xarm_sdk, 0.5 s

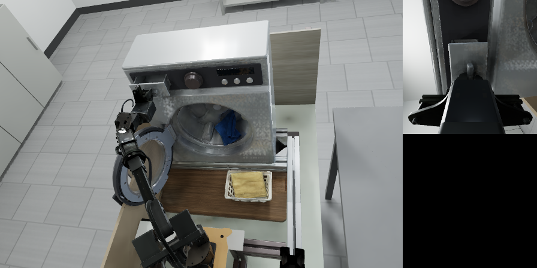R 298 113 427, 98 3 -18, -18 0 -98, 8. Camera -199 -253 927, 57 30 -77, 19 -95 -24
arm.set_servo_cartesian([298.0, 113.4, 427.4, -100.4, 0.0, -88.3])
arm.set_gripper_position(124)

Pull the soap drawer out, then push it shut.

arm.set_servo_cartesian([325.9, 112.2, 427.4, -100.3, -0.4, -88.9])
arm.set_gripper_position(0)
